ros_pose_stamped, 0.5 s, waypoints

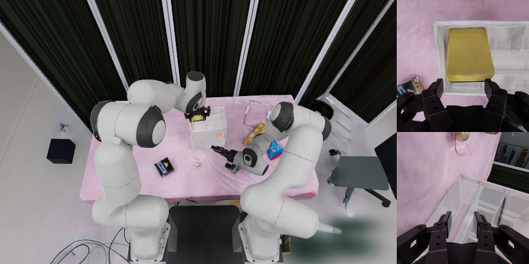R 457 -69 71, 55 77 -33, -4 42 91, 32. L 529 31 288, 0 1 -100, 13 -99 -1, 61. Camera -181 -4 1350, 51 2 -86, 0 -100 -3
right_pose: {position: {x: 0.4573, y: -0.0693, z: 0.0708}, orientation: {x: 0.138, y: 0.804, z: 0.521, w: 0.251}}
right_gripper: {position: 0.0324}
left_pose: {position: {x: 0.5291, y: 0.0313, z: 0.2879}, orientation: {x: -0.998, y: -0.064, z: -0.001, w: 0.003}}
left_gripper: {position: 0.0605}

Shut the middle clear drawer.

right_pose: {position: {x: 0.4573, y: -0.0693, z: 0.0706}, orientation: {x: 0.138, y: 0.804, z: 0.521, w: 0.251}}
left_pose: {position: {x: 0.5302, y: 0.0302, z: 0.2876}, orientation: {x: -0.999, y: -0.048, z: 0.000, w: -0.011}}
left_gripper: {position: 0.0602}
